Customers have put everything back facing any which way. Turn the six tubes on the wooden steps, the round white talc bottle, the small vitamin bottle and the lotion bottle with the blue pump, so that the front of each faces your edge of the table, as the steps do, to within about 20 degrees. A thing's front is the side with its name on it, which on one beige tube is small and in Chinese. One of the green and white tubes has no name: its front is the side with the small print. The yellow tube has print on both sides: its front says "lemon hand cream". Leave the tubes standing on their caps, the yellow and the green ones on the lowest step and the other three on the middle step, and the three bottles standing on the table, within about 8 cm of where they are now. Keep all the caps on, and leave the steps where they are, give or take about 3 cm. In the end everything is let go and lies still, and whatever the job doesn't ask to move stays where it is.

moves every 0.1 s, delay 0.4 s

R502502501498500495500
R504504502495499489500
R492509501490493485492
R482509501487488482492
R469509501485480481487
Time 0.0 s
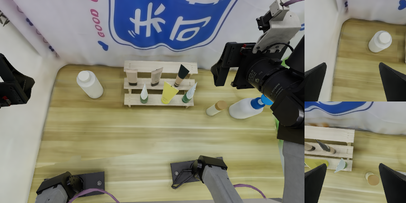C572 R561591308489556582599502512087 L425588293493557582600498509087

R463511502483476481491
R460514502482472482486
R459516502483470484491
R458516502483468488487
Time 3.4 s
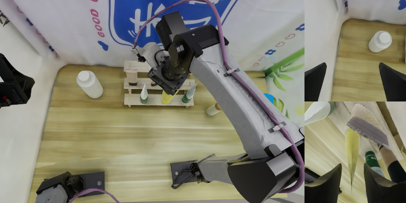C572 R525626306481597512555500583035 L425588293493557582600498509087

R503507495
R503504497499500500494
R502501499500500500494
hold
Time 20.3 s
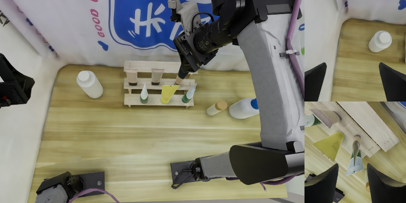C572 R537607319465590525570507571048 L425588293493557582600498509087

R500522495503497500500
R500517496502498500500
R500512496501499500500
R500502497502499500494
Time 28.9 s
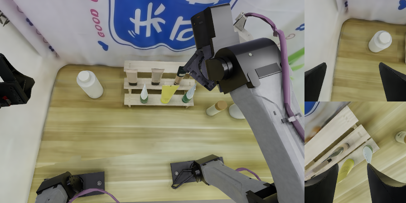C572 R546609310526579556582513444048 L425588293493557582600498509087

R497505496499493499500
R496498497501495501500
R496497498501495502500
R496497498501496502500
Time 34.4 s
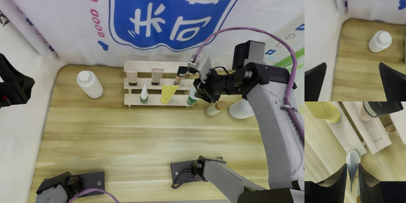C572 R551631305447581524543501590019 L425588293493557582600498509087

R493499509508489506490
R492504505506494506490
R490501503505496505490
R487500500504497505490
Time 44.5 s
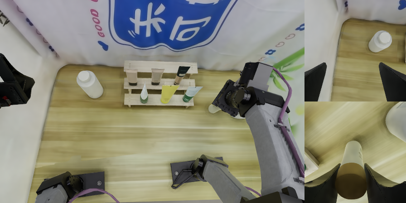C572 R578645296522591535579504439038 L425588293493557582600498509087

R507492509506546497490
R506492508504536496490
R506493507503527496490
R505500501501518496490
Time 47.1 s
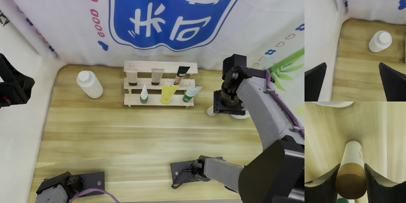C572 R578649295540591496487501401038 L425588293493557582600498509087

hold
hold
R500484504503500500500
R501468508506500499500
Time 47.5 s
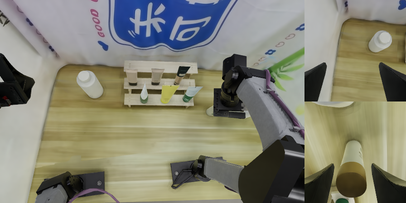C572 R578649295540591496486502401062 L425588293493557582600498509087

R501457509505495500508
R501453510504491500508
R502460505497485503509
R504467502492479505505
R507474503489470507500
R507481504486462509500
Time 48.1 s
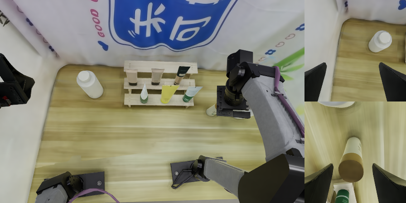C572 R577641294541591498487503401067 L425588293493557582600498509087

R510484504483452511500
R513483504482445512500
R516481506482439512500
R519480507482434512500
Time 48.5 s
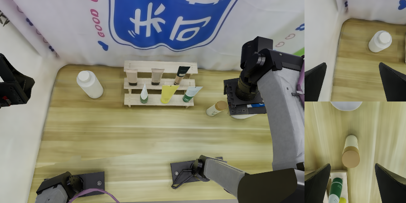C572 R580630294539592499505496400074 L425588293493557582600498509087

R520481508483431512500
R521482509483430513500
R521485510485428513505
R522489513487428513505
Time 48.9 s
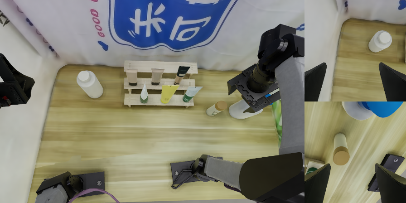C572 R586624294532595499551482416074 L425588293493557582600498509087

R521492513489427512500
R520495514490426512500
R519497514492426512500
R519500515493427512500
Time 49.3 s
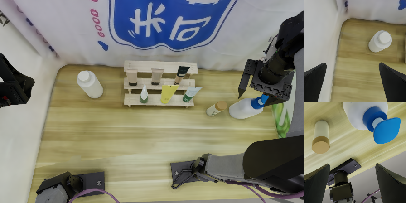C572 R594617294523597499592478467077 L425588293493557582600498509087

R517502514495431511500
R516504514497435511500
R512509510497444512500
R508514506497451512500
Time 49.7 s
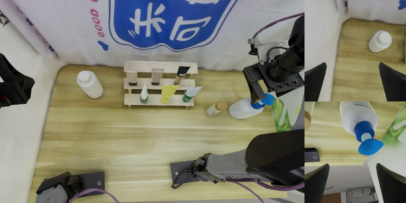C572 R602614295515599500593486534078 L425588293493557582600498509087

R505514506498461511500
R503514505499469510500
R500512507499479508500
R497511509500485507500
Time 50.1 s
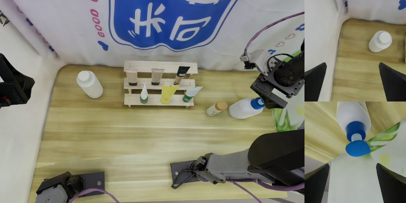C572 R609614295508600500561495579078 L425588293493557582600498509087

R495510509500490506500
R494510508500493506500
R494510507500496506500
R494510506500497506500
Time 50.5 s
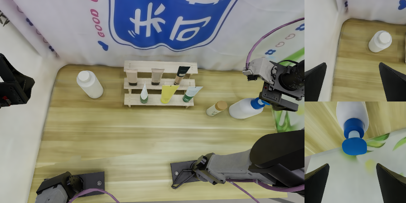C572 R612615295506600500538498593078 L425588293493557582600498509087

R494510506500497506500
R494510505500497507500
R495509505500498506500
R496507504500498504500
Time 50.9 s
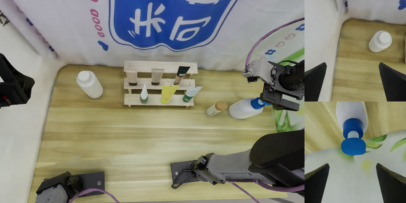C572 R612615296506600500534499594078 L425588293493557582600498509087

R498503502
hold
hold
hold
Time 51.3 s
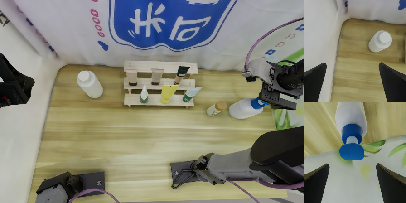C572 R611617297501600500532500595078 L425588293493557582600498509087

hold
hold
R501503500502499498500
R502506500504498497500
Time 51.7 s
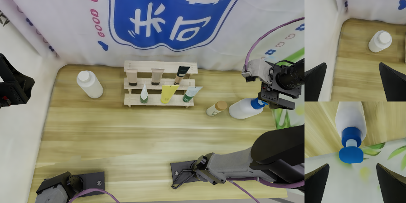C572 R610618298500600500531500595078 L425588293493557582600498509087

R501516498503498497500
R500519497503498497500
R500520496503499497493
R500520496502499498493
R500517495500500499494
R499515496499500500500
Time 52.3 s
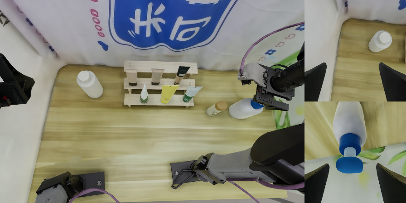C572 R610625298500600500529500596078 L425588293493557582600498509087

R500507497500500499495
R501502499
R502498500
R502497500
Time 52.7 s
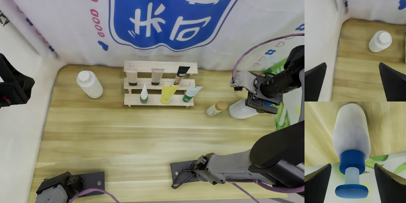C572 R610634297499600499528501596071 L425588293493557582600498509087

R502497500
R502497500
R502497500501500499493
R502497499501500499493
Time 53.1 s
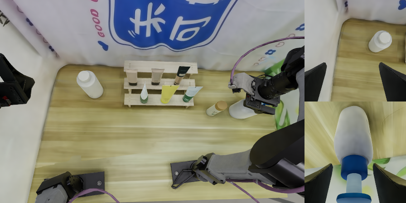C572 R610636296499600498528502596067 L425588293493557582600498509087

R502497500
R501497500
R500497500
R500497500
R500498500500500499466
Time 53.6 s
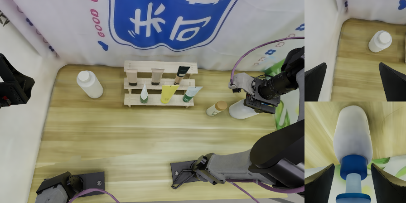C572 R610636296499600499528502596061 L425588293493557582600498509087

R500499500500500500466
R500500500500500500481
R500500499499501500487
R500500499499501500487
R500500500500501500487
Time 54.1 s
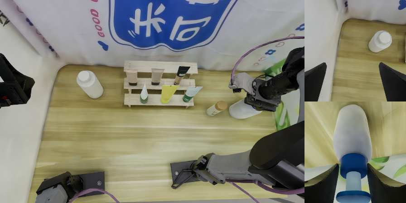C572 R610635297500600499528501596043 L425588293493557582600498509087

R502490502501502499490
R503479503502504499490
R502478503502511499490
R505478506503518498490
R503483509504527497490
R498487509503534498490
R495492508502545499490
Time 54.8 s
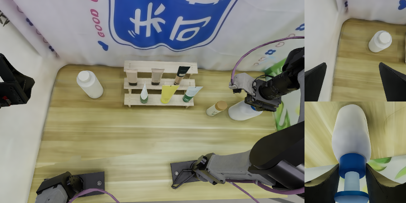C572 R609634295498600497529503596041 L425588293493557582600498509087

R493493508502553499490
R493494509502562499490
R493494509502568499490
R495494509503573499490
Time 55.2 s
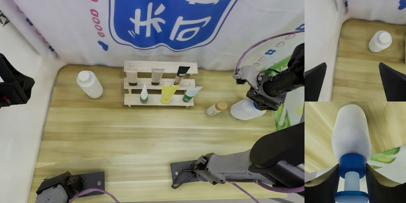C572 R609630295499600499552502585041 L425588293493557582600498509087

R497494508503576499490
R497494508503578499490
R497494508502578500490
R494498506500578500490
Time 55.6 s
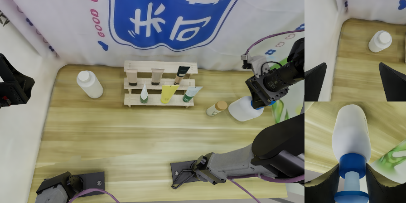C572 R607630295498600499590502543040 L425588293493557582600498509087

R492502504499578501490
R495497505501577500490
R497493506503577499490
R497492504503573498490
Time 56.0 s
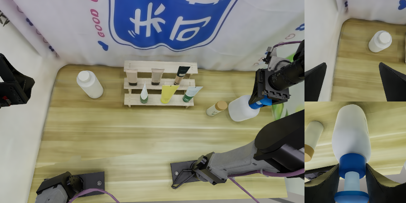C572 R605630295498600501596502472040 L425588293493557582600498509087

R496491502503569498490
R497489502504560497490
R499489502504553497490
R499491501504541497490
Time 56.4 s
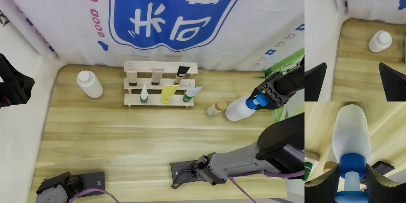C572 R603631294498600500552502414040 L425588293493557582600498509087

R499492500503533497490
R500496501503522497490
R501500502503515497490
R502503502503510498490
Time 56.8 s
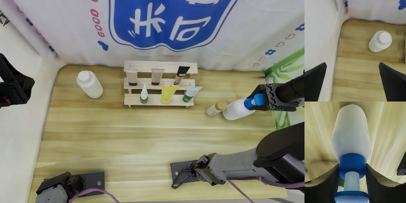C572 R600631294499600501497501400040 L425588293493557582600498509087

R502503501503506498490
R502503501502504498490
R502502502502502499490
R502499502
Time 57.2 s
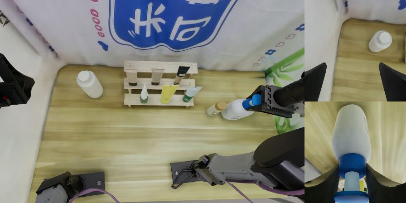C572 R599632293500600501476501403040 L425588293493557582600498509087

R502498502
R502498502
R502498502
R502498502
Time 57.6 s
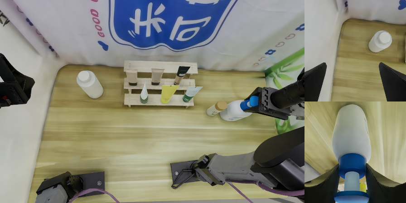C572 R599635293499600501474501403040 L425588293493557582600498509087

R502498502
R502498502
R502498502
R501498502
R500498501
R500498501
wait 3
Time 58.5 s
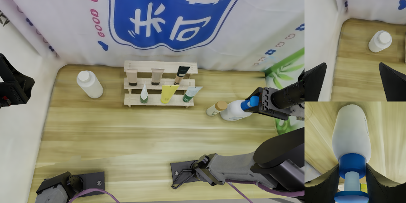C572 R600635293500600502473501404040 L425588293493557582600498509087

R500499500500500499531 L497502502497501506500
R500499500500500499531 L494504505493503512500
R501487501501499499525 L500511510488509517500
R502478503 L505513515485515520500
R501467504501494501507 L514522521480523522500
R501463505502490501506 L520527525477529522500
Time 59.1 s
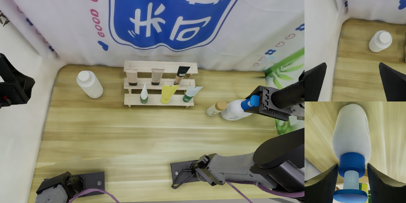C572 R600634294501600503472504404059 L425589293493557582600500508087

R493461505505480501508 L524529528477535522500
R487459507509472500505 L525528529478538520500
R481471506512463500500 L527529530479541517500
R476482506514455500500 L528530531480543513500
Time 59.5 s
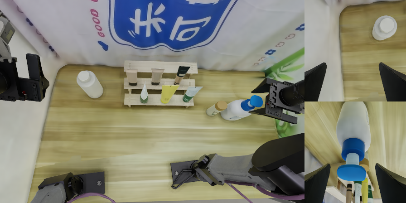C572 R600625294502600505473506404077 L430598298498573568598515487087

R472483506517448496500 L527531530481542509500
R471481507520444493500 L528532529481541505500
R470479507521443489500 L525527525484534501500
R468479506521442487500 L523524523487529499500
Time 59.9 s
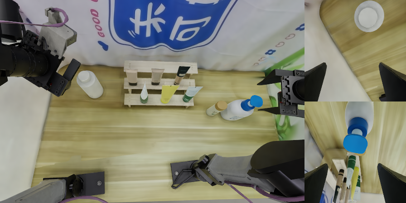C572 R597613294501599515496515401083 L440610307507591542581519444087

R469480507521443483500 L515514515492519498500
R470481507521445480500 L509508510496512498500
R470481507521448476500 L505502505499507498500
R470481506521450473500 L505499504500504499500
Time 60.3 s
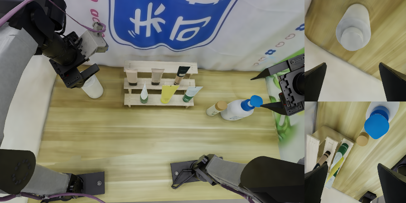C572 R589604296499593537546533417083 L447622314512598514553505416087

R471483506519456473500 L504499503500503499500
R473485506518461473500 L504500503
R478490506514469477505 L504501502
R482494505510475480505 L504501502
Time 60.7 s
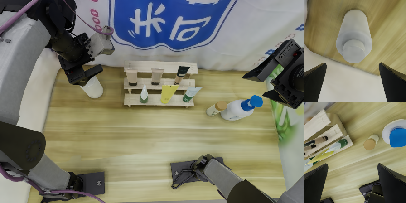C572 R580594298496581559587532462083 L449625317514599507543501410087

R489502506505483488500 L504501501
R494508508501489493500 L503501501
R497511508497494497500 L502500500
R498512507496495499500
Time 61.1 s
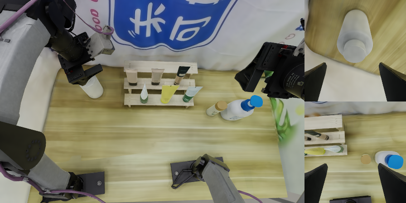C572 R572586299494565576600508501086 L449624318514599508542501409087

R500511506496496500500
R501511506496497500500
R500511506496497500500
R500511506496497500500
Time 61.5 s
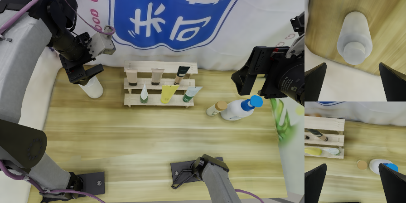C572 R570584299492561579599500510087 L450625318515599507541500409087

R500510505496498500500
R500507504498498500500
R500503502
hold
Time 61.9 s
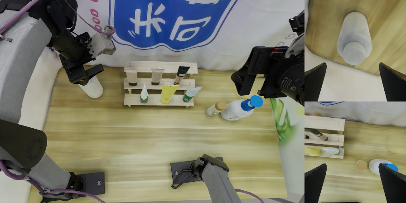C572 R570584300491562578599499511087 L450625318515599507541500409087

hold
hold
L500505499501500500500
L500509498502500500500
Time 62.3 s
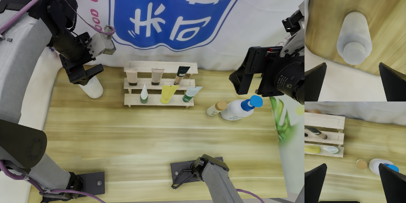C572 R570587301490564576599499513087 L450625318515599507541500409087

L500521496
L500528492
L500527492
L499523491
L499517493500500500500
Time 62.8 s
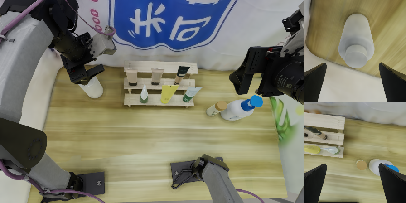C572 R570587301490563577599499514087 L450627319515599508541501409087

L499514493499499500500
L499508495500499500496
L499506494
L499503494
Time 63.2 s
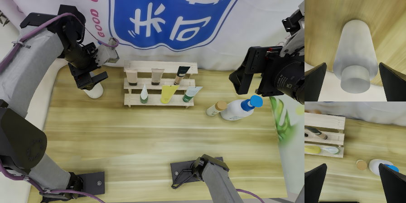C572 R570587301490563577599499514087 L451638319515599506541500409087

L499502494
L499502494
L499500495
L499497497501500500493
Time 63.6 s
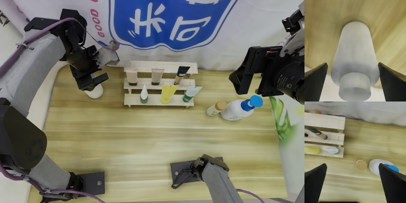C572 R570587301490563577599499514087 L451641319515599507541500409083

L500495499501500500493
L500495500
L500497500
L500499500
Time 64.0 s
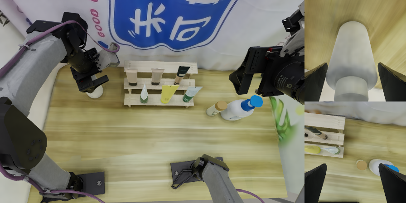C572 R570587301490563577599499514087 L450642317515599505541498409082

hold
L500499500500500500475
L500499500500500500475
L500499500500500500484
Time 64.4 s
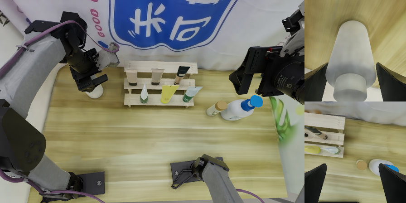C572 R570587301490563577599499514087 L450641317515599506541499409076

L500499500500500500484
L500499501500500500484
L500491503501498500490
L500482506502496499490
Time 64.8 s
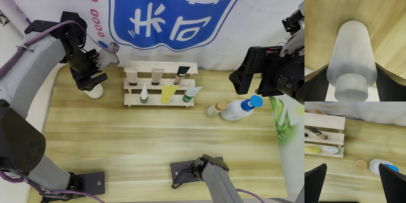C572 R570587301490563577599499514087 L450641317515599506541499409067

L499481503503489500490
L498482502505482500490
L497485497507470500490
L496485496510462499490
L492489491512450497490
L489493489513442494490
